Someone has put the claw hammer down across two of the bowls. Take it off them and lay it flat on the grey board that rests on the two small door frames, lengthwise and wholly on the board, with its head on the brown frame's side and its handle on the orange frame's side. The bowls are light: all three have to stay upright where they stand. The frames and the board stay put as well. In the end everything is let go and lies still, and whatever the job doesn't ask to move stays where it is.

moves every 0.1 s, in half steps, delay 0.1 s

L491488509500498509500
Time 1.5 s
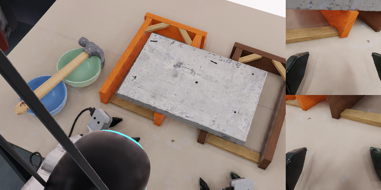C557 R546717332471530591595520524082e535694251 L492715364583530548555477420082e435700301

L483474519500494518500
L469452533501490529500
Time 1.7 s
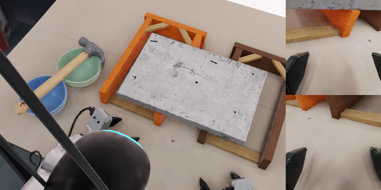C557 R546717332471530591595520524082e535694251 L491715364582531548555477420082e434700301

L461442539500488533500
L454440542500486538500
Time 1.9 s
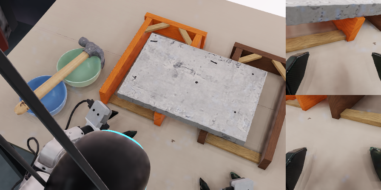C557 R546717332471530591595520524082e535694251 L488709368577539551560484421082e433699307

L451444541497484539500
L449452542498482541500
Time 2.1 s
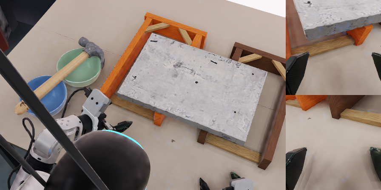C557 R546717332471530591595520524082e535694251 L486705371572544553562490423082e432697312

L446460540496482542500
L444470540496482542495
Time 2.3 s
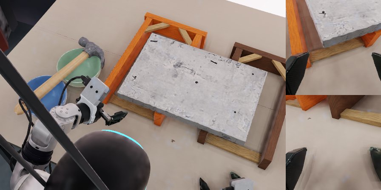C557 R546717332471530591595520524082e535694251 L481698376562554557567501426082e434692323

L443474543496482542495
L450486540493484541493
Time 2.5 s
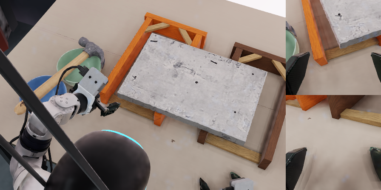C557 R546717332471530591595520524082e535694251 L476694381551561561570511430079e433686330

L457488539493486537495
L456496541494484538491
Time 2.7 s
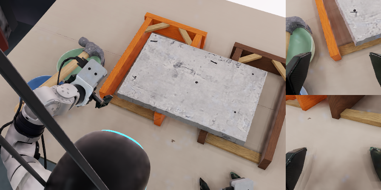C557 R546717332471530591595520524082e535694251 L472693384540567562571520432075e430679334

L449500547497482539493
L448504545497482539490
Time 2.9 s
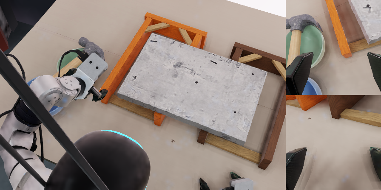C557 R546717332471530591595520524082e535694251 L469692388530572563570528435069e430673337

L445504547499482538493
L459500535500486527500
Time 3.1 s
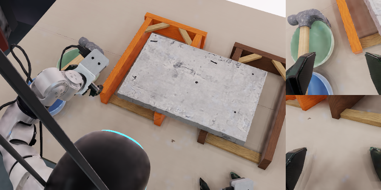C557 R546717332471530591595520524082e535694251 L465692391519576563569535437063e431668339

L462498532502486523493
L466496530503486521493e504464509
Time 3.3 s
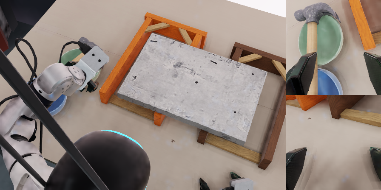C557 R546717332471530591595520524082e535694251 L462693393510578562567541438060e432665341

L465490533505486520500e504458509
L470494526502488517500
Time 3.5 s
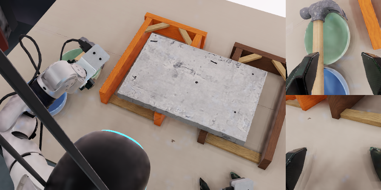C557 R546717332471530591595520524082e535694251 L460693396503577564566547441055e432663342

L477498522500492513495
L477492522503492512495
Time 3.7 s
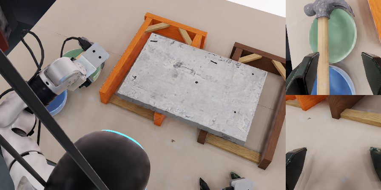C557 R546717332471530591595520524082e535694251 L458694397498578563564549441053e433660342

L477488522505492511500
L477484522507490510500
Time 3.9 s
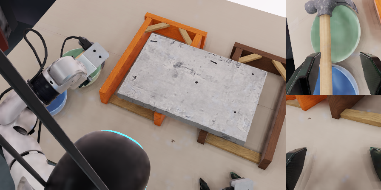C557 R546717332471530591595520524082e535694251 L457694398494578562563552442050e434659343

L480482523506492508500
L485484519505492506500e504476503
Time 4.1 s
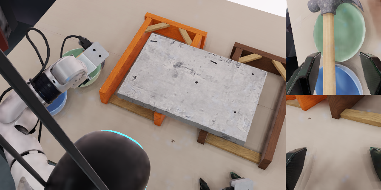C557 R546717332471530591595520524082e535694251 L456694399490577563561554442050e435659343

L489484514505494502500e501478502
L493488508504494498500
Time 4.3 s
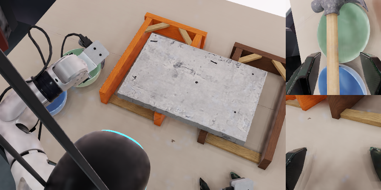C557 R546717332471530591595520524082e535694251 L455694400488576563560556443050e435657344

L492490506
L493486508504496498500
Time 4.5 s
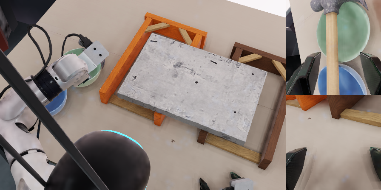C557 R546717332471530591595520524082e535694251 L455694400488577563560556443050e435656344

L495484507504496498500
L495486509
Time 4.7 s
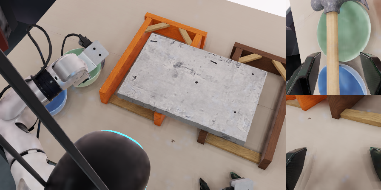C557 R546717332471530591595520524082e535694251 L455694400488577563560556443050e435656344

L496488506
L498492505
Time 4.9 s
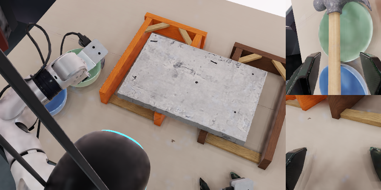C557 R546717332471530591595520524082e535694251 L454693401487576563561556445050e435656344

L501496502
hold
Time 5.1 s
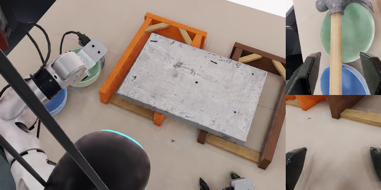C557 R546717332471530591595520524082e535694251 L454692401487576564562557445050e435656344

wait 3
L491512504
L485522510
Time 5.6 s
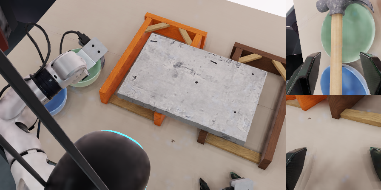C557 R546717332471530591595520524082e535694251 L454692401487576564562557445050e435656344

L476536518
L471544523
